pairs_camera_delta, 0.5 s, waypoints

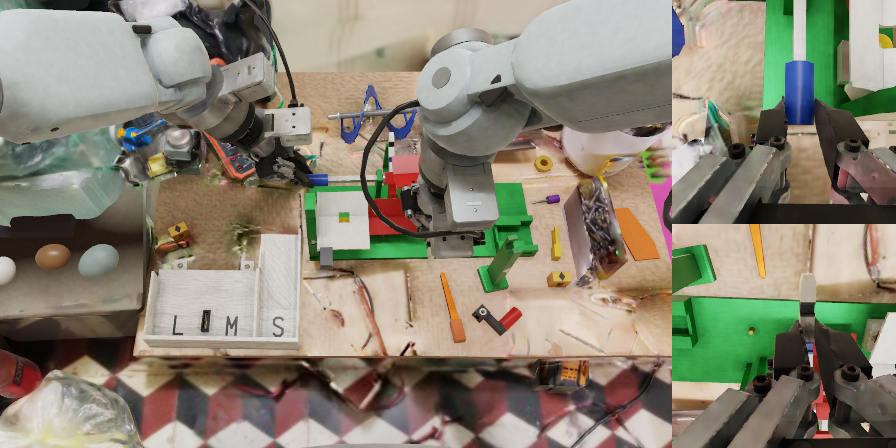R 124 17 779, 1 43 90, -100 7 -2, 8. L -40 -68 882, 50 37 78, 3 90 -44, 18. Camera 844, -1 -44 -90

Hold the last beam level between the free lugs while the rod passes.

R: position x=+5 y=-28 z=+19 rotation rx=+0.4 ry=+13.1 rz=+33.2 grip=-8 | L: position x=+0 y=+0 z=+0 rotation rx=+0.0 ry=-0.1 rz=+0.0 grip=-3
